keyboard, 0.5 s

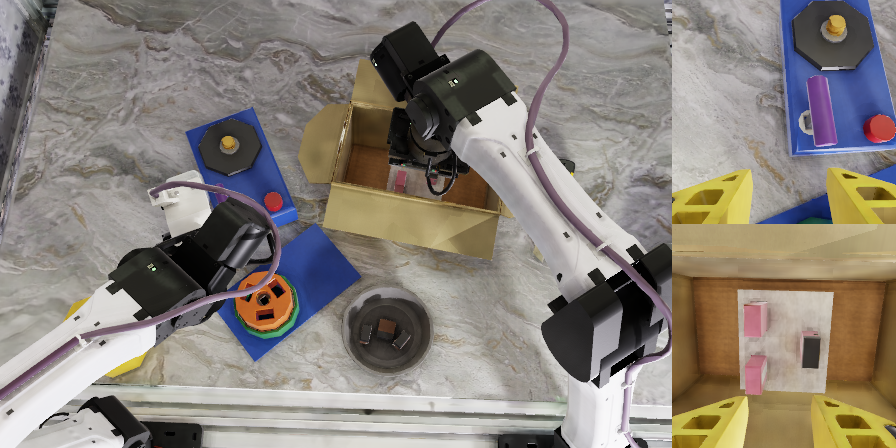R 97 751 371, 1 97 23, 98 4 -20, 32. L -192 790 286, -17 75 64, 94 -7 33, 36. Camera 935, -2 94 35, 100 2 0

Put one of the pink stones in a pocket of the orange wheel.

R> f1 x1 L> z2
